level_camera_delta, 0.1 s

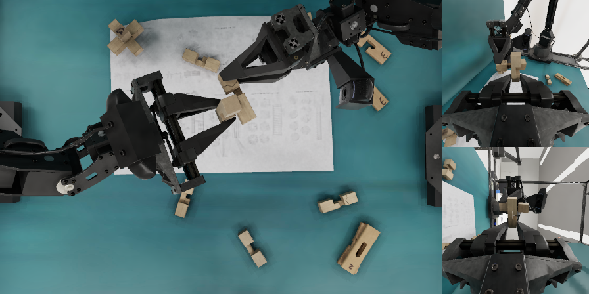R 12 465 102, -87 0 -49, 0 -100 1, 19. L 2 485 55, 89 27 36, 38 -2 -92, 18. Camera 698, 0 100 2, 100 0 0

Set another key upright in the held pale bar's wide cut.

R500500499500500500481 L498508500501500498482
